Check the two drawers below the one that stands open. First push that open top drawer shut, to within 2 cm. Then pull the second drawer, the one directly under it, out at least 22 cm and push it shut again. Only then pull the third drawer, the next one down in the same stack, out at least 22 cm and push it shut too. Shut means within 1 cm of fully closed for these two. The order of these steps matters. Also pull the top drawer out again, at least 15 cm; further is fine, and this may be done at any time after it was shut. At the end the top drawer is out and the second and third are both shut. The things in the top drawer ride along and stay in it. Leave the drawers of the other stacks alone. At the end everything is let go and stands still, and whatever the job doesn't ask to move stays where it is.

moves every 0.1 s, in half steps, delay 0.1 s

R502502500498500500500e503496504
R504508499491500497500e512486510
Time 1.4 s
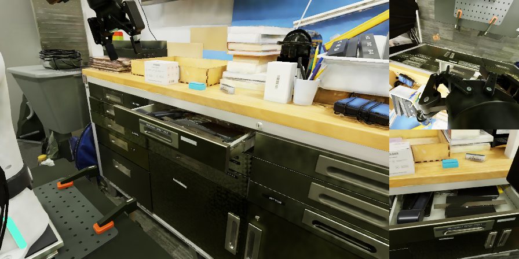C522 R460516392526596501418522552088e374449293

R510516497481498495500e526470524
R518526497468498489500e545450544
R524534500455498484500e564432565
R529536508446496480500e582418589
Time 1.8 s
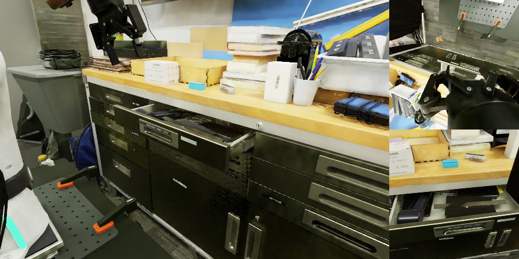C522 R462520391531595491418531547088e378445297

R534536523440492475500e598410615
R538536541437486471500e612410641
R539540561436480465500e619416664
R539546583438474461500e625430686
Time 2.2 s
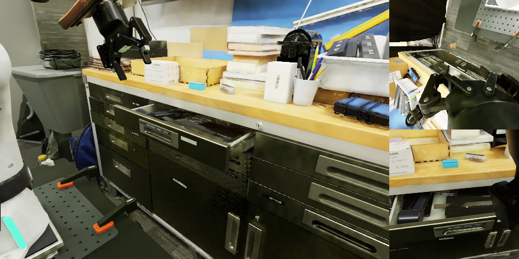C522 R466525392544585470421553531088e388436308

R532554606443468458500e625448702
R519564629451462457500e619470715
R504578647459456456500e612494720
R485590660470452458500e600518722
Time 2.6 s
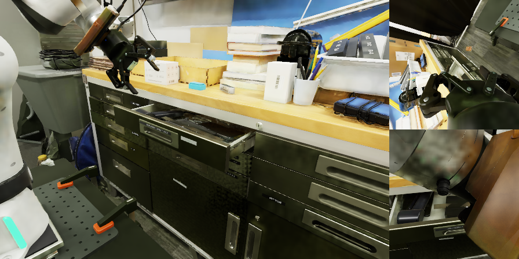C522 R470533405568562461432573499088e403429332

R468602666478450463500e585540716
R450610665485450468500e567558706
R438614657492450475500e554570688
R428614642499454480500e545578667
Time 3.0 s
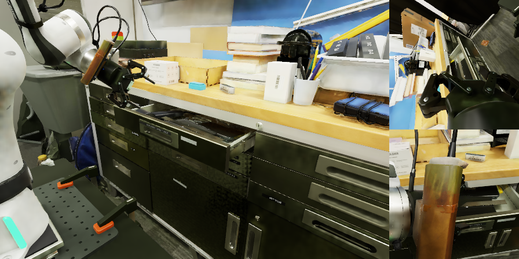C522 R463550430588543481453583470088e414433362

R423608623504460485500e533580643
R426594602504466489500e524574618
R437572580507474493500e515562591
R458546557505484495500e509546561
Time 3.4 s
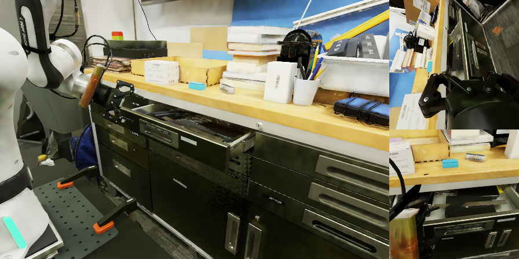C522 R453565443592539499464585462088e418441379

R481520535505492495500e505528536
R495502523505498495500
R502492516505500495500
R502488514505500495500
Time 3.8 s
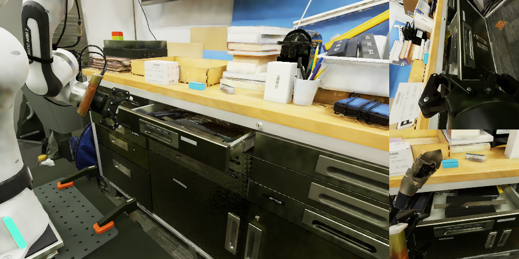C522 R449570448592539504466585460088e419446385

R502488512505500495500
R501488510
R501492508
R501496504
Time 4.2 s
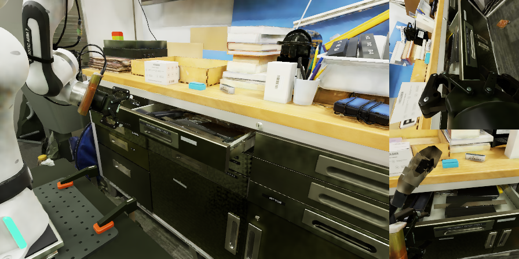C522 R449569449593538505467586462088e419446385

hold
hold
hold
hold
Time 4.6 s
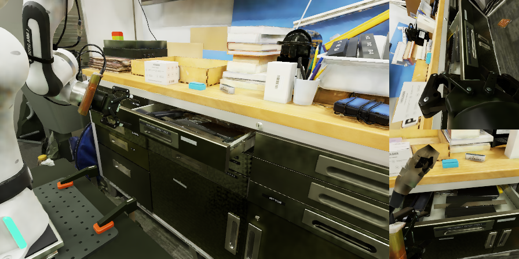C522 R449569449593537505468587462088e419446385

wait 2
R514500514
R527502530498502500500
R536504537
R542508538
R537508533505504491500
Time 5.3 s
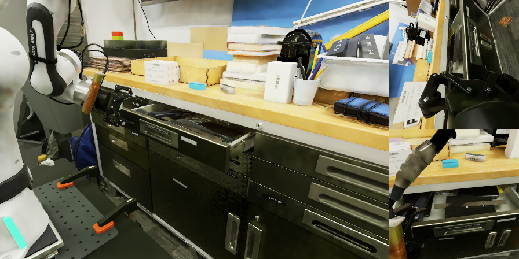C522 R451568453593536505468588464088e420448387

R532506528515506482500
R538504535524508474500
R546504548530508469500
R560504566532510469500
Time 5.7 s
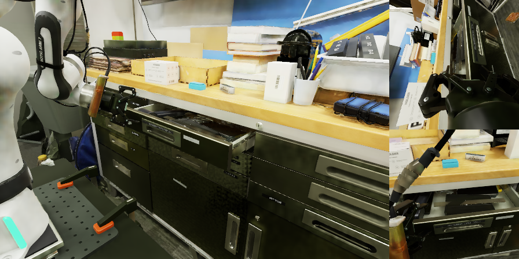C522 R455568456596527505475592471088e421452391

R572504578532510469500
R565506573525508476500
R570508577525508478500
R568508575527510476500
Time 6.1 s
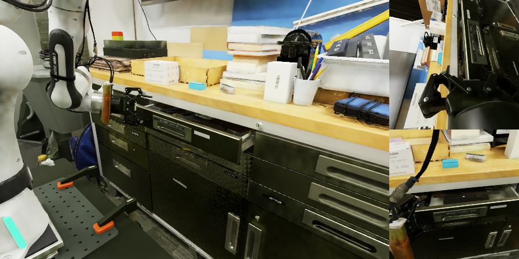C522 R463568465599512505488598486088e421461399

R556506564523508480500
R551506559527508476500
R546508554530510473500
R532506540523508480500
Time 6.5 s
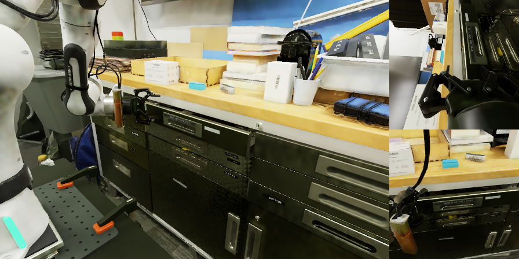C522 R470568473600501502499600499088e421471405

R527508532520506483500
R524508527516506485500
R524504527513504490500
R527502530507502493500
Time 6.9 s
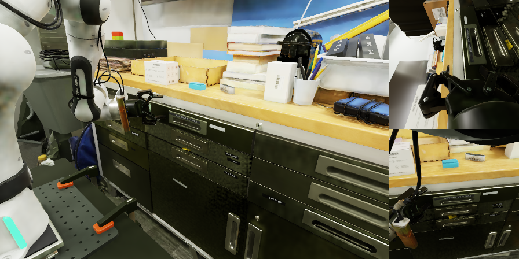C522 R473569476600492498508599509088e420479409

R527502530
R529500530
R524500525
R524500527
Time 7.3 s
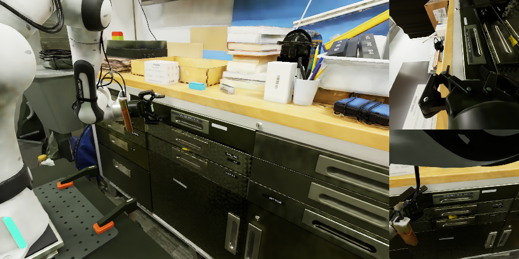C522 R475569478599489497511599512088e420482410

R529500532
R534500535
R536500541
R536500541
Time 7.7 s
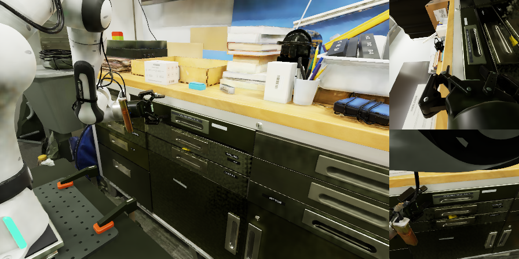C522 R475569478599489496512599511088e420483410

R538500541
R538500539
R538500539
R538500539
R538500539
R538500539
R538500539
R516500514503496504460
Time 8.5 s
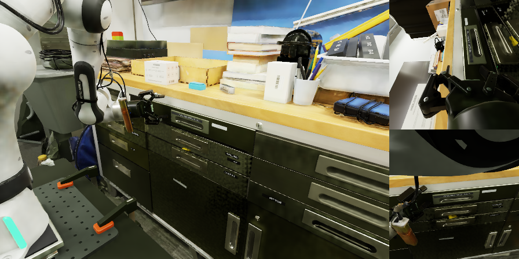C522 R474569479599488496512599511088e419483411

R494500489503496504460
R482512462503498504460
R476520435501502504460
R493554410497508507470
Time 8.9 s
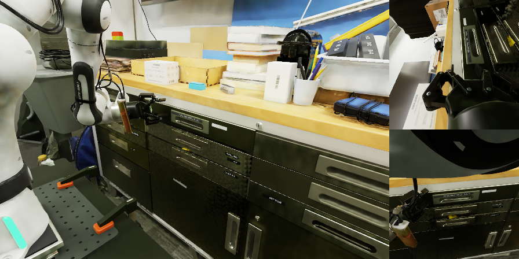C522 R473570477599489497512599512061e419483411

R511582399495514509479
R540606405495518509488
R566624413495522509500
R584620441495522509500
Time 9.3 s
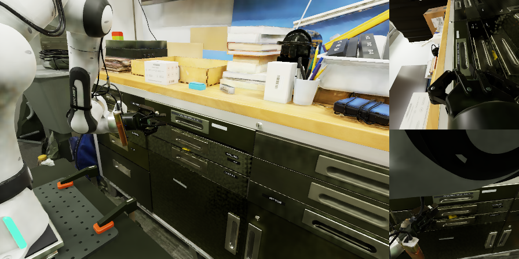C522 R474583463599490492510599510035e421488412

R592614468498522510500
R577582499499516510500
R560554521499512508500
R536530525499506508500
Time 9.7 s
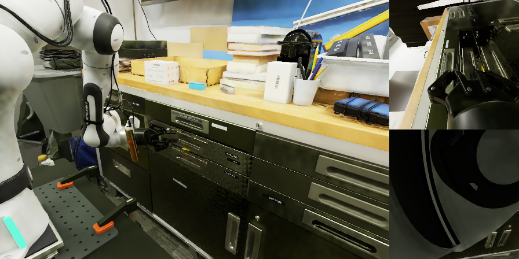C522 R485595459598491484510599508035e425497413

R519518521497504507500
R510514515497502507500
R509512509495500507500
R507512507495500507500
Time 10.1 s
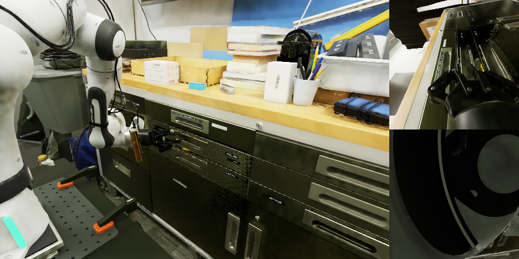C522 R487597461598492482510599510035e426501413

R507510507495500507500
R507508505497500507500
R507504503
R506502499
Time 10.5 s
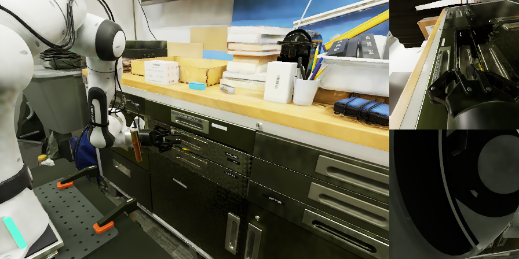C522 R488598462598494483508599508035e426501413

R504500497
hold
hold
hold
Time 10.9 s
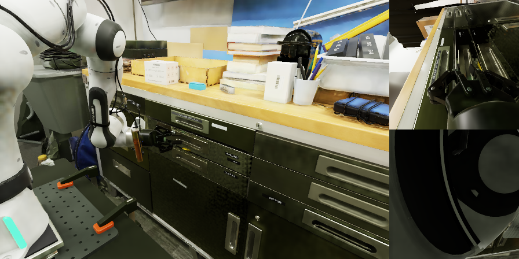C522 R488598462598494483507599508035e426501413

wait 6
R503498504
R507500507
R510500511
R512500514
R515498518
R515496520
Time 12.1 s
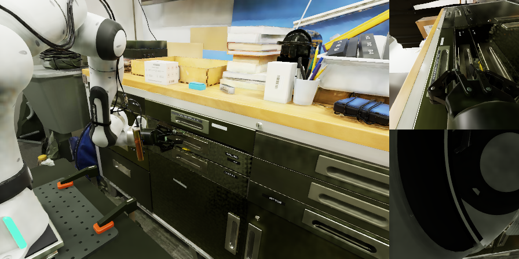C522 R489598463598495482506599508035e427500413

R515496520
R515496522
R515496522
R516494524
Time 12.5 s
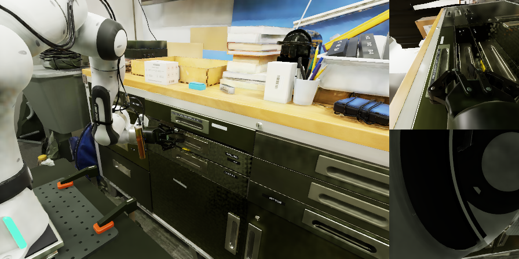C522 R491597464598496481506599508035e427500413

R518494528
R521492531
R500500500500500500500
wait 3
R502500502500500500465
R505500505500500500465
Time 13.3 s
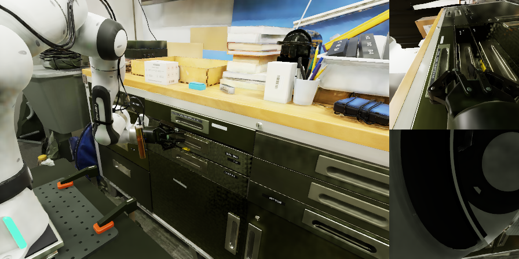C522 R491597464598496481505600508034e428500413

R505500505500500500468
R505500507500500500478
R505500507500500500479
R505500507500500500479
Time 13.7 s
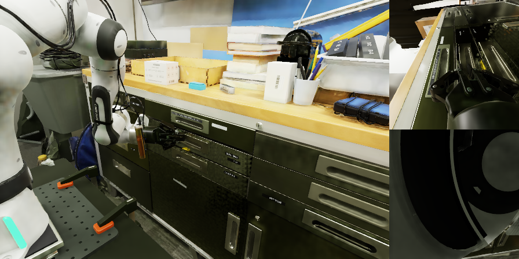C522 R491597464598496481505600508022e427500413

R505500507500500500479
R505500507
R505500507
R505500507
R503498508500498498490
R501496506499496496490
R494494499
R486490490
R474488476
R460488459
R445488441
R435488431
R433488429
R435488431
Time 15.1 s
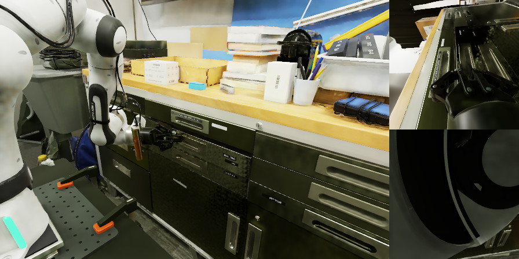C522 R487597459598496482505600508022e427497413

R442488438
R449488445
R454488452
R459488458
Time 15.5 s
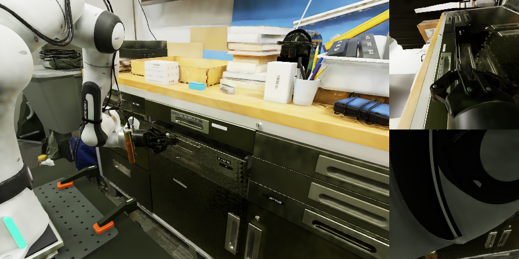C522 R482597454598497482505600508022e426495413

R464490461
R464492463
R464494463
R464496463
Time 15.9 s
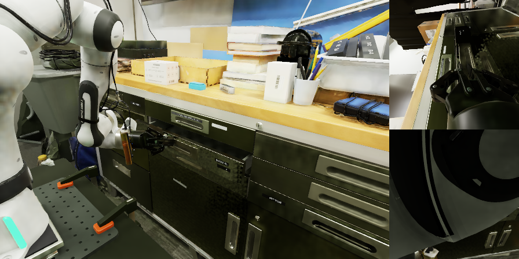C522 R480597452598497482505600508022e426494413

R467496467
R469494470
R474494472
R474494474
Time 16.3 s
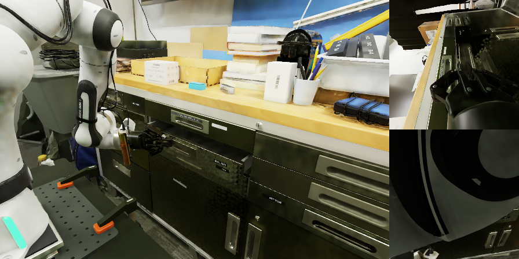C522 R479597451598497482505600508022e425494413

R476494475
R476494475
R476494477
R481494481
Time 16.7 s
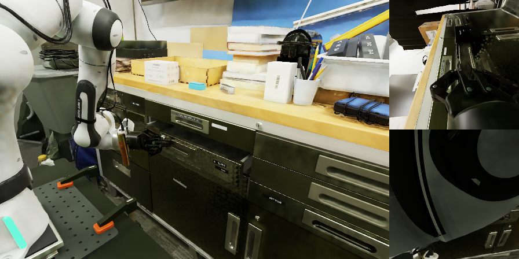C522 R478597450598496482505600508022e425494413

R486494486
R491494493
R496496501
R501496504
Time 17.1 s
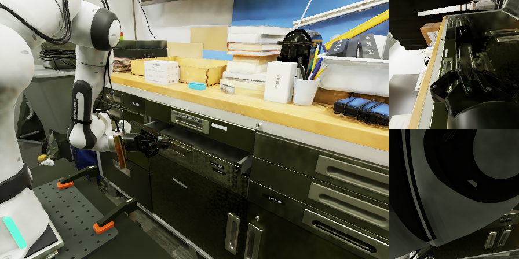C522 R476597447598495483507600507022e424493413

R503496508
R503496508
R495490491489494510540
R488484473477488520540
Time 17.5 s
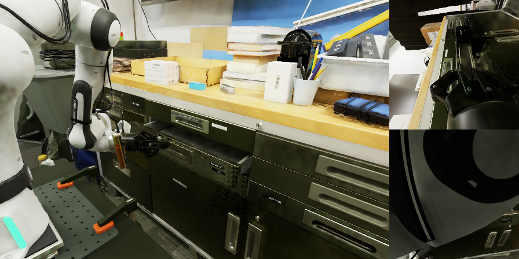C522 R476597447598495483507600507022e424493413

R474482488464482532540
R471482508459480540540
R477488536458478545540
R483494551458476547539
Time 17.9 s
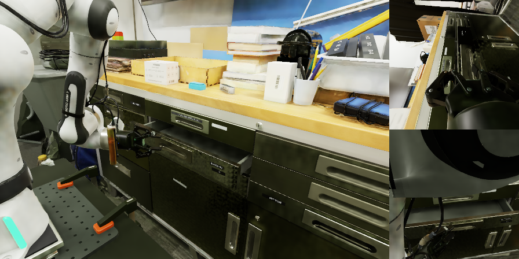C522 R470595445599503489496600493054e424485410

R486502555460476546530
R486508555461476548521
R482512555461476548512
R480512556461476548500
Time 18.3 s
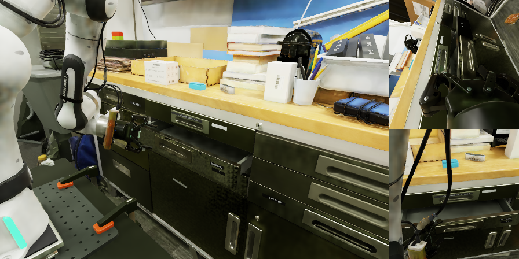C522 R465594453597523495477593473086e426474406

R476512556463478548500
R474514554465478550500
R480518543465482552500
R489520532465482552500
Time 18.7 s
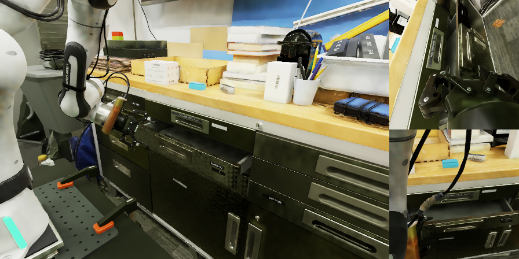C522 R459595461590544498461580454088e430468401

R499524520467484551500
R506528513467484553500
R505530505469488551500
R504532501471490547500
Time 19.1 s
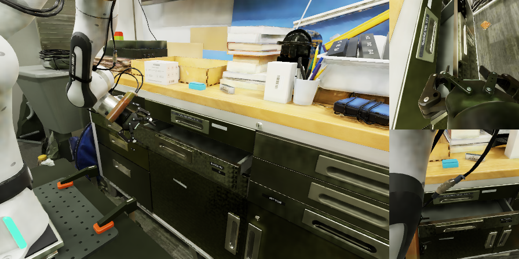C522 R457598463577563495447559439088e436464397

R498530498472492541500
R492530499475494534500
R486528500483496525500
R481532495490496518500
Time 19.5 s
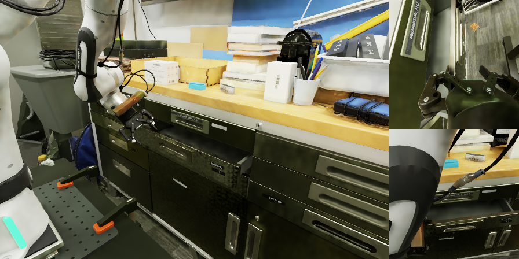C522 R457600460566574486440541431088e441463394

R474534490496498515500
R469534482498498514500
R464532475498498512500
R461532469498498512500
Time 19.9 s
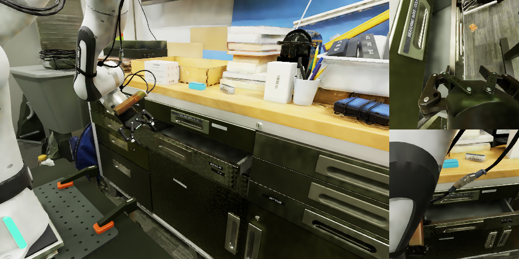C522 R456600460565575485440538430088e442463393

R458530464500500512500
R456526460500500512500
R453524452499500510500
R450522449501500510500
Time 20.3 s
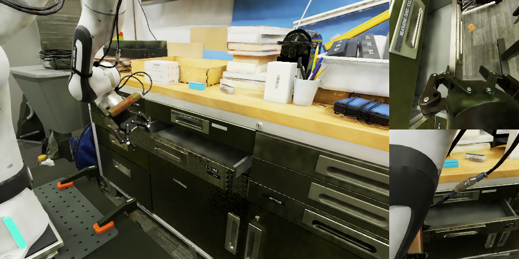C522 R451601455564575485440536428088e441462393

R440520436501502510500
R433520427501502510500
R425520418501502510500
R425520416501502510500
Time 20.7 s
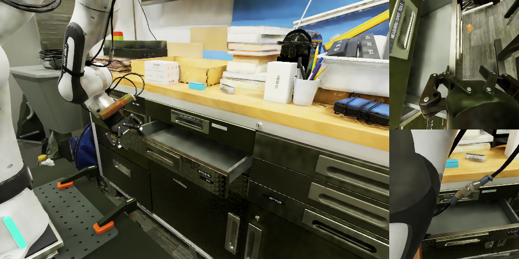C522 R444602447564575485440537429088e439459392

R435520429501502510500
R442518438501502510500
R452518449501502510500
R462514459501502510500
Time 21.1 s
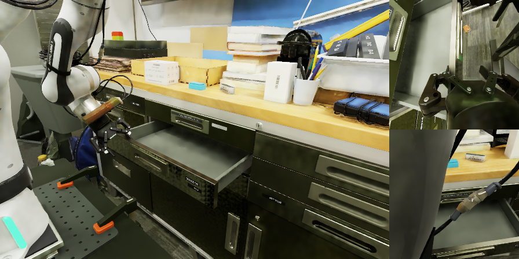C522 R436602438564575485440536428088e437457391

R467512467501502510500
R474510476501502508500
R477510479503502508500
R479510483503502508500
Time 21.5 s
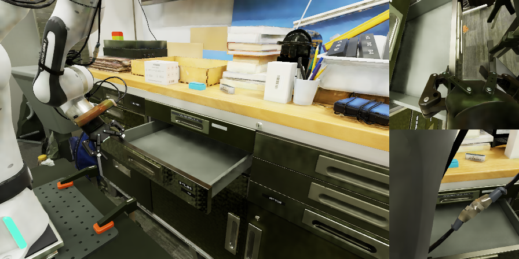C522 R433603433564576485440535428088e436456390

R479510483503502508500
R479510481503502508500
R479510481501502508500
R482510485501502508500
